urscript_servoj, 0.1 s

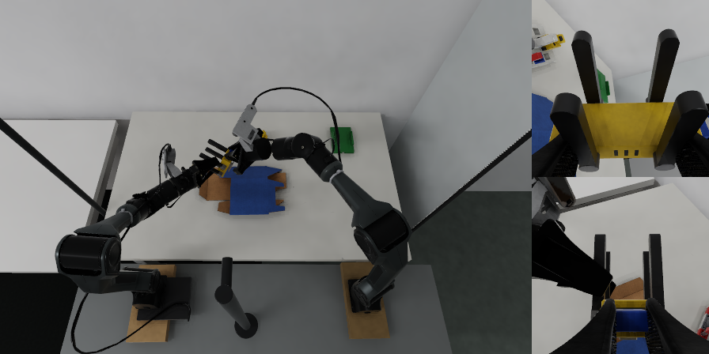R joints 31 100 -87 47 44 -62, 324 79 262, 27 74 -61, 94 -35 -1, 23. L joints -5 79 -25 57 -56 -106, 314 144 201, 66 -74 -16, -12 -31 94, 68. Camera -160 -27 1014, 48 1 -88, 3 -100 0
servoj([0.5363, 1.7425, -1.5218, 0.8241, 0.7719, -1.0844]) # right
rq_move(192) # right
servoj([-0.0864, 1.3872, -0.4391, 0.9877, -0.9729, -1.8417]) # left
rq_move(71) # left

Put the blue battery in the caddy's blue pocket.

servoj([0.5344, 1.7351, -1.5179, 0.8279, 0.7668, -1.0900]) # right
rq_move(228) # right
servoj([-0.0876, 1.3838, -0.4393, 0.9870, -0.9557, -1.8448]) # left
rq_move(146) # left
